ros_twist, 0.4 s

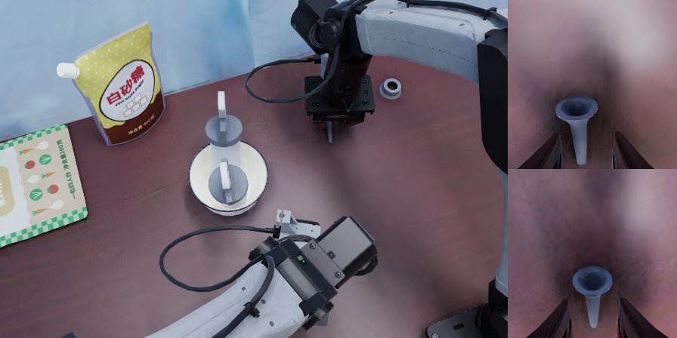R 380 -223 24, -1 0 -100, -31 -95 0, 32. L 143 -47 21, 14 -7 -99, -47 -88 0, 33. Camera 49 37 710, 39 -14 -91, -34 -94 0

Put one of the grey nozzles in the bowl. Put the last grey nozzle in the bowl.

right_twist: {linear: {x: 0.002, y: 0.001, z: 0.003}, angular: {x: 0.00, y: 0.00, z: 0.00}}
right_gripper: {position: 0.032}
left_twist: {linear: {x: -0.001, y: -0.001, z: 0.002}, angular: {x: 0.00, y: 0.00, z: 0.00}}
left_gripper: {position: 0.032}
